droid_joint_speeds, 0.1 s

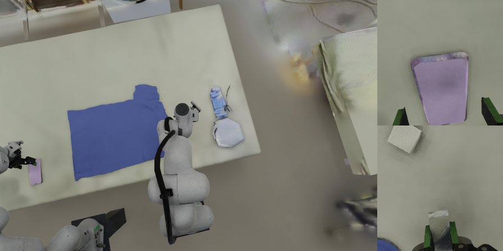R joints -1 19 -9 -131 6 150 41, 523 -406 60, 0 0 -100, -82 -57 0, 22. L joints 38 29 -10 -112 16 126 19, 468 601 55, -28 0 -96, 0 -100 -1, 87. Camera 257 -378 1449, 17 -4 -98, -22 -98 0

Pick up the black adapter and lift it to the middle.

[0.00, 0.02, 0.00, -0.01, 0.01, 0.01, 0.00, 0.91, 0.00, 0.00, 0.00, 0.00, -0.02, 0.00, 0.02, 0.00]
